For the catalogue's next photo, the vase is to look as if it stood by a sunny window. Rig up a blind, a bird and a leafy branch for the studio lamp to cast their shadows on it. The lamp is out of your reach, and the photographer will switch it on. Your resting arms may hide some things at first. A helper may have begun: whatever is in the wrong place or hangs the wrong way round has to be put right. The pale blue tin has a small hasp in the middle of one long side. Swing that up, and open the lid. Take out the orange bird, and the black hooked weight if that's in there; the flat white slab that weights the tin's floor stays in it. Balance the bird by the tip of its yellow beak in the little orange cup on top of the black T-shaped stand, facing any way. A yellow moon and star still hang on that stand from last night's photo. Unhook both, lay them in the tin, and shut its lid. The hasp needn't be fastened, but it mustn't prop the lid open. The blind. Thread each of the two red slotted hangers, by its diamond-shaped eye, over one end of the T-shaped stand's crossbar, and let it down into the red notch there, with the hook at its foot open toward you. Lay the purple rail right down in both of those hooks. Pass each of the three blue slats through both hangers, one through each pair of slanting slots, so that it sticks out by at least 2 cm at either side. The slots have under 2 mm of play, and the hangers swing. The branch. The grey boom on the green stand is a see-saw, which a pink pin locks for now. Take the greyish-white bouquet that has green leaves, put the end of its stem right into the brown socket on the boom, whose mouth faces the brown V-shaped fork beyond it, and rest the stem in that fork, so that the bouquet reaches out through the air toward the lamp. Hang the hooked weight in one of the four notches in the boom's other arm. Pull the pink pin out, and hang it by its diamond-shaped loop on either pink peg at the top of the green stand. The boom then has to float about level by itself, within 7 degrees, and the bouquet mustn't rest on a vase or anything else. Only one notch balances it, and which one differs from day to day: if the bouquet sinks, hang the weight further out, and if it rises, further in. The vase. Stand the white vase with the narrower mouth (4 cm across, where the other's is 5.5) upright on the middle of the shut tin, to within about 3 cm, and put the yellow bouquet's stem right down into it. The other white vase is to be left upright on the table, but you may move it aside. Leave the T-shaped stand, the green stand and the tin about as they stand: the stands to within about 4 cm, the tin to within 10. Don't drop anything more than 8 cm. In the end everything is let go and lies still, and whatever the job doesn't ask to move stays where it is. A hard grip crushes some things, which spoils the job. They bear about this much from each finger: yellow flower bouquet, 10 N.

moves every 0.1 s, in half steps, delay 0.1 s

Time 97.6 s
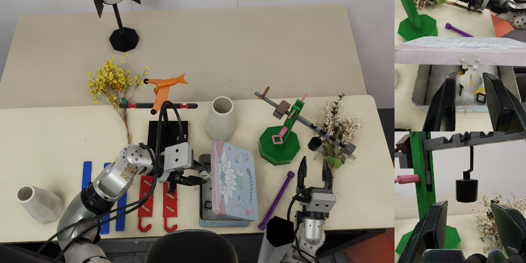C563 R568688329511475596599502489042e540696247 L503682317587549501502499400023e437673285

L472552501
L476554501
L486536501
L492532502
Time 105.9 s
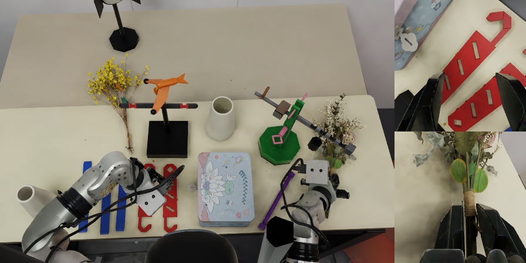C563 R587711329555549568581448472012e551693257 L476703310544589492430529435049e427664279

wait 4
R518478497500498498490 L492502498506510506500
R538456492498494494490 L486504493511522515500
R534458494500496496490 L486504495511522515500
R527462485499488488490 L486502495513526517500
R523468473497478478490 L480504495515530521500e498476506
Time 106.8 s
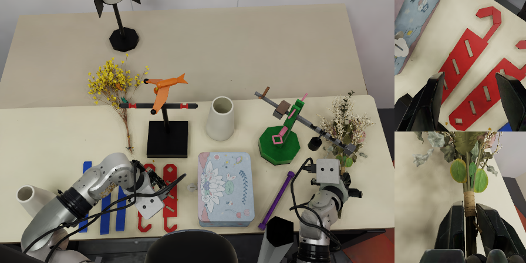C563 R592706327554549568580445476012e556690255 L475703309538592491422527444049e427663279

R530456467496470468490 L478504493519536525500e498472506
R523452473498468468490 L477508489517538525500
R535446482493468474490 L481510485513538523500
R545442486487468481490 L477508489513538525500
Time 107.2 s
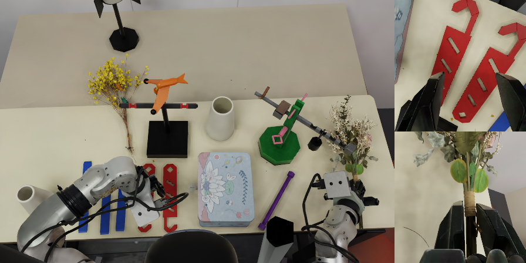C563 R597701320550544574572431492012e563685245 L471704307525597493409521463049e426659280

R554436501484474497490 L478506491513536523500
R556436507483480511490 L480506493511534521500e500478506
R550442510487488515490 L482504495509528516500e500476506
R537440520495492526490 L480508493509528520500
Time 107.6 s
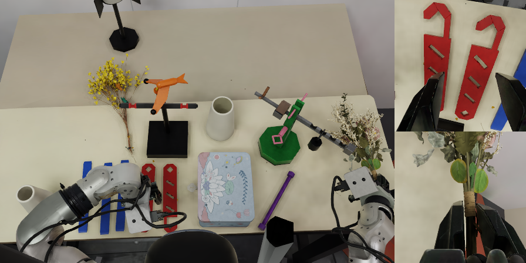C563 R605691321538552577570429513012e571674245 L468704305512599497402511484049e427658281

R527436529500496538490 L479512487507534522500
R512432535506496544490 L484506495507524516500
R500438532508496546490 L492502500504512508500
R486444533508496546490 Le502480504
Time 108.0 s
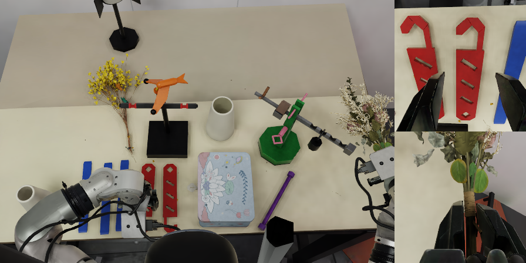C563 R608681327522559578582445519012e576666253 L465706303502600499400502499049e427656281

R480442535510494547490 Le502478504
R468446536508492544490
R462448536508490542490 L498506498
R471462525506492530490
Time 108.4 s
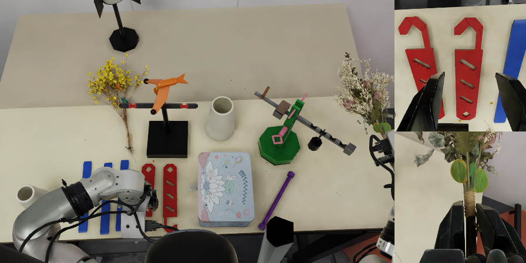C563 R603670335502558582592467521012e578660262 L465706303501600499400501501049e427654282

R469464524505492524490
R460458530505490524490
R454450536507488524490
R452460536503488520490 Le500484502
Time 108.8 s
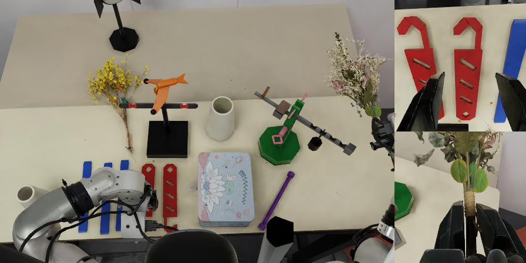C563 R595663341487554583594481527012e577656268 L465706304501600499400501501049e427653282

R448464537499488516490 Le500482502
R446464539499488512490
R467480522498494508490 L500504494
R467486522498492502490
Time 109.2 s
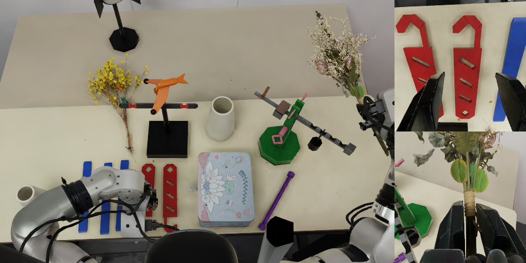C563 R586656348476551583593488534012e574651276 L465706304500600499400500500049e427651282

R454482532498490498490
R442470543500488496490
R467484526496494496490
R467490524496494494490
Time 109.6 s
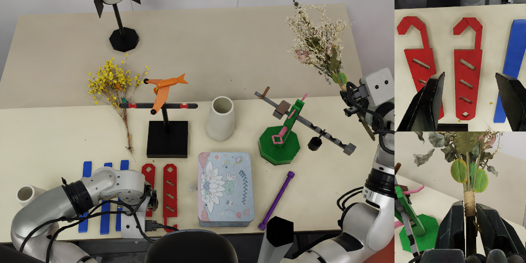C563 R576652354470551580590487542012e571648281 L465706303501600499400501501049e427651282

R454486530497490490490
R438478539499486486490
R463486526499492490490
R463490524501492488490
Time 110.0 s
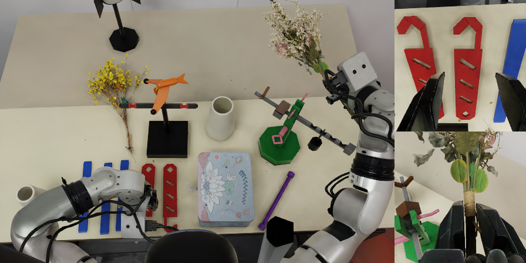C563 R567649360468555577586483548011e567645287 L465706304501600499400501501049e427651282

R448484529503486486490 Le502488502
R430478537505482482490 Le502488502
R459484524503490486490
R459490524505490488490 L500504498
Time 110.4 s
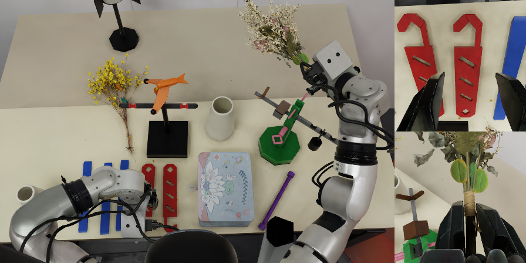C563 R557648365466557574579475555011e562643292 L465706304501600500400501501049e427650283

R447486527507486486490
R426482534509482484490
R455482524507490488490
R455490522506490494490
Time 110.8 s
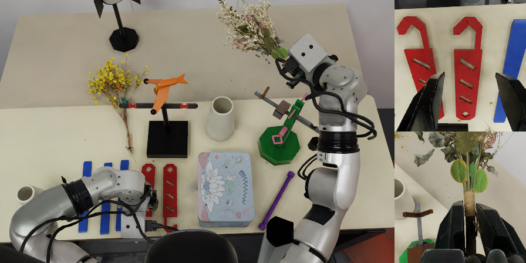C563 R547648369464559572572468562011e556642296 L465706303501600499400501501049e427650283

R443492525508488496490
R422492530512484499490
R451488522510490499490
R455496516506492506490
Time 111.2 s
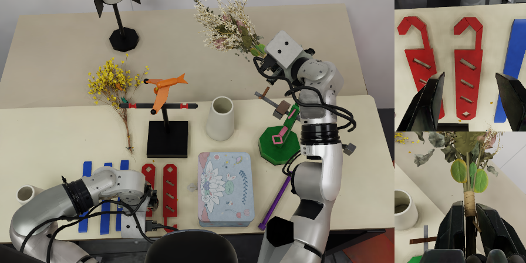C563 R537650373460558571566465566011e550642299 L465706304501600499400501501049e427650283

R451502514503492512490
R441506511503488518490
R451502510503490518490
R468496504503494512490
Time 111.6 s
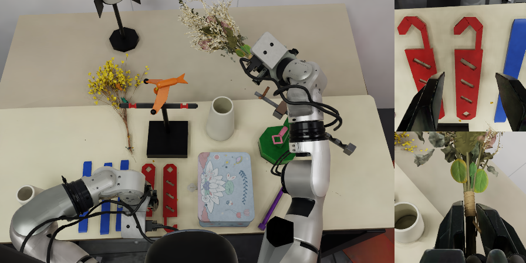C563 R529653376454556569565468569011e547643301 L465706304501600499400501501049e427650283

R474496503501494512490
R474496499499494514490
R474498499499494516490
R476496499499494516490
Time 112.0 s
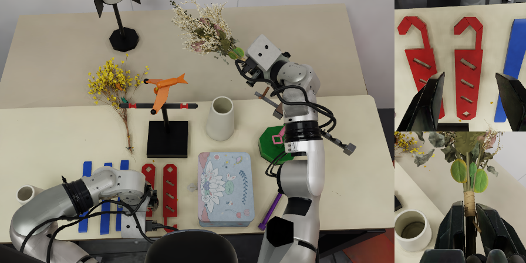C563 R525656376449554567565473571011e545645301 L465706304501600499400501501049e427650283

R478494499501496514490
R476492499501494512490
R476492499501494512490
R478490499501494512490
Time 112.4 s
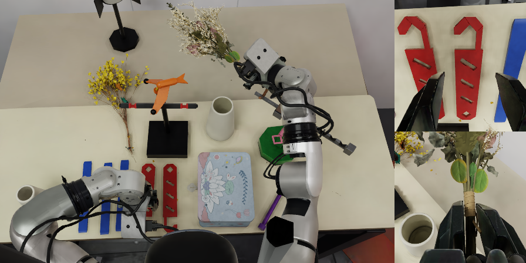C563 R523659376445552565565479573011e545647301 L465706304501600499400501501049e427650283

R484488501501496510490
R488486501502498506490
R490484499
R488476499506496504490
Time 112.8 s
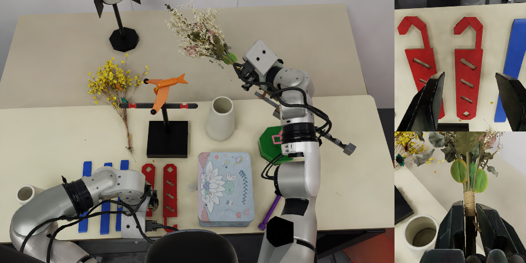C563 R522660376442552564565482574011e545647302 L465706304501600499400501501049e427650283

R488476499506496504490
R490480501
R492482500
R494488500
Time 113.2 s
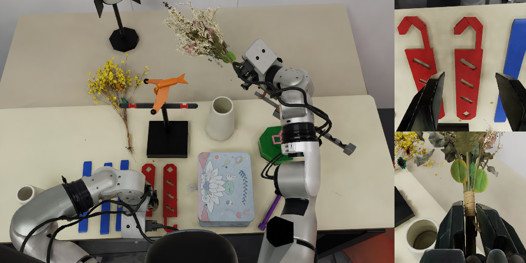C563 R521659376441550564565482574011e544647302 L465706304501600499400501501049e427650283

R494492500
R498496500
hold
hold
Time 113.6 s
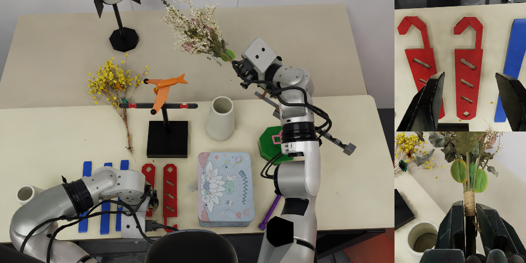C563 R521657376441549564565482574011e544646302 L465706304501600499400501501049e427650283

hold
R500514498496502496490
R502530498492502492490
R506538494491502490490
R514544491491502490490
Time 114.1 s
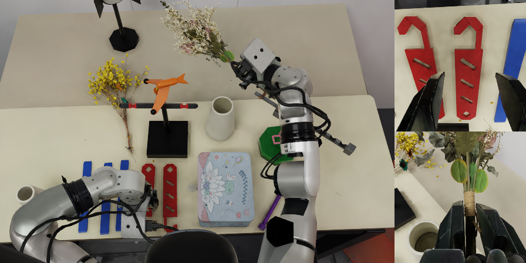C563 R520659375441551563564482574011e545647301 L465706304501600499400501501049e427650283

R521530487494502492490
R523512485498502494490
R523506485
R523506483
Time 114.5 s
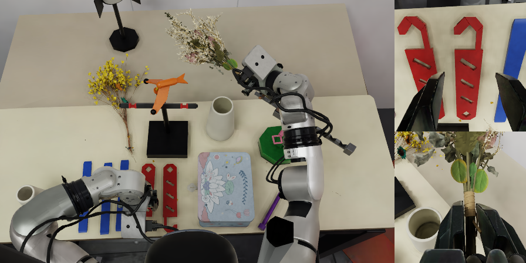C563 R522662373443554562564481575011e547650301 L465706304501600499400501501049e427650283

R529514487492504494490
R526524491487504489490
R524532495483506485490
R524534499483508481490
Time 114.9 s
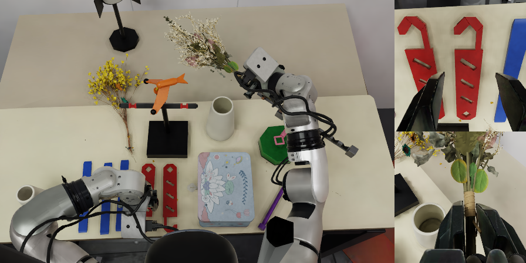C563 R523662371443556560562481577011e549650300 L465706304501600499400501501049e427650283

R522532501487508483490
R524534501485508481490
R524534501485508481490
R524532501485508481490
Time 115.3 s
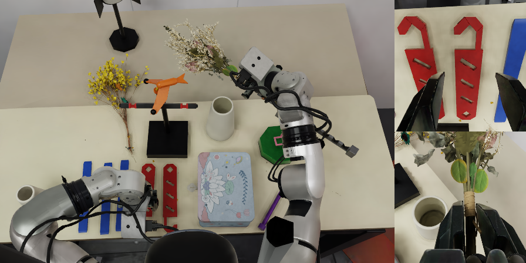C563 R523665371448564556560481578011e546648301 L465706304501600499400501501049e427650283

R526526499491506488490
R528522499492508492490
R526518499494508494490
R528518499494508494490
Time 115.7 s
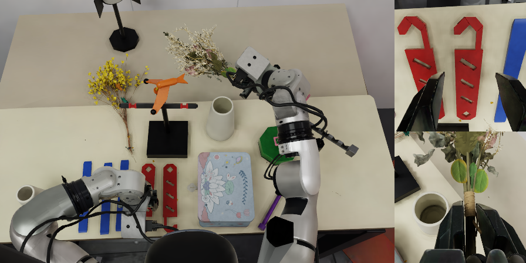C563 R522666371450568554559482579011e544646302 L465706304501600499400501501049e427650283

R526518499494508494490
R522516499496508494490
R516512501498506496490
R510508501
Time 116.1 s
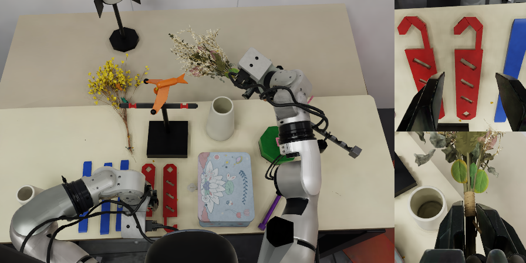C563 R525667371453569554561481577011e544646302 L465706304501600499400501501049e427650283

R504506498
R502506498
R500504498
hold
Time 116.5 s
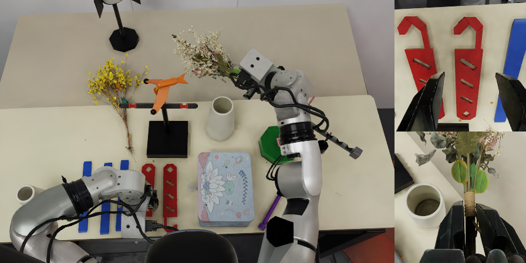C563 R526668371454570555561480577011e545647301 L465706304501600499400501501049e427650283

hold
hold
R496498502502498506490
R494492504504498508490
R490488507507498512490
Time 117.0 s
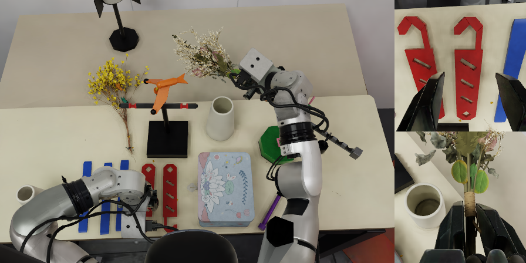C563 R526668371454569555561480577011e545647301 L465706304501600499400501501049e427650283

R486484507509498514490
R482480509511498517490
R478476509511496517490
R477474511513496517490
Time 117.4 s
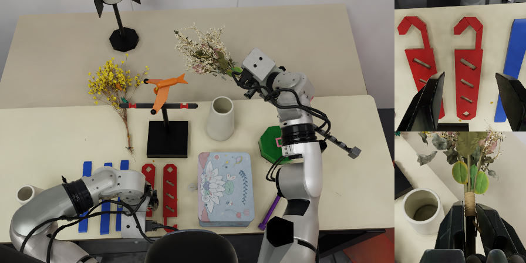C563 R525667373451565558563481575011e545648301 L465706304501600499400501501049e427650283

R475476513513496517490
R473474513515496517490
R471472513515496517490
R476472507511496513490
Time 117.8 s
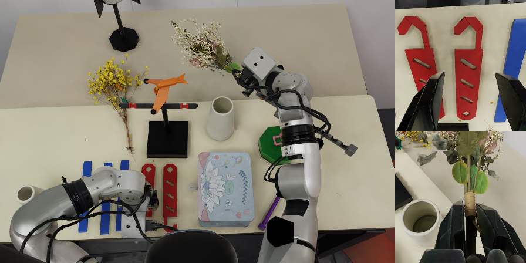C563 R524666374447558561565482574011e545649301 L465706304501600499400501501049e427650283

R480474503510494508490
R482476503508494506490
R480478503508494506490
R480478501506494506490
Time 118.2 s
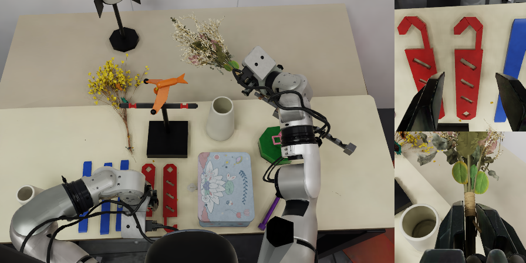C563 R524666375446556562565482573011e545649301 L465706304501600499400501501049e427650283

R478474501508494506490
R480476501508494504490
R484480501506496502490
R490490501
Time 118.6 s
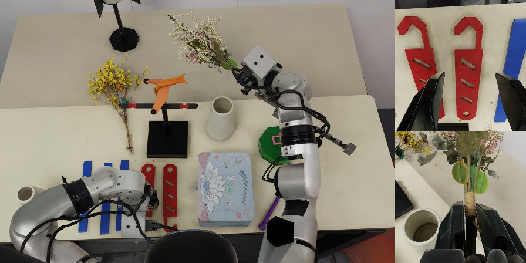C563 R522664375444554562565482574011e545649301 L465706304501600499400501501049e427650283

R494494500
hold
hold
hold
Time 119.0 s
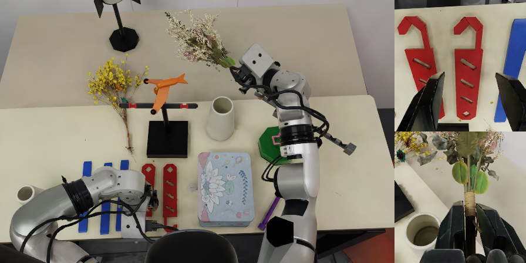C563 R521663375443553562564482574011e545649301 L465706304501600499400501501049e427650283

hold
R502504500504498504490
R502504498506496506490
R500504498506496506490
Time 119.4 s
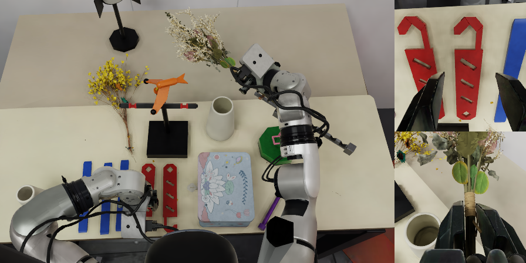C563 R521663375442552562564482575011e545649301 L465706304501600499400501501049e427650283

hold
R506500494
R514502491
R512504493
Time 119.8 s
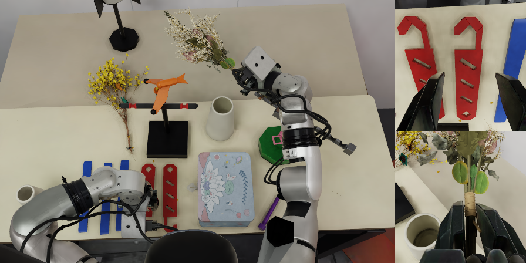C563 R522663374440550563564481575011e547651301 L465706304501600499400501501049e427650283

R510502493
R512504491
R514504491
R519506489
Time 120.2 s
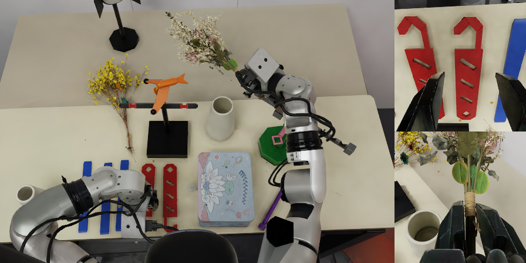C563 R522662373439549563563481575011e549652300 L465706304501600499400501501049e427650283

R525508489
R525510489496504498490
R522512493494504498490
R518514497494504500490
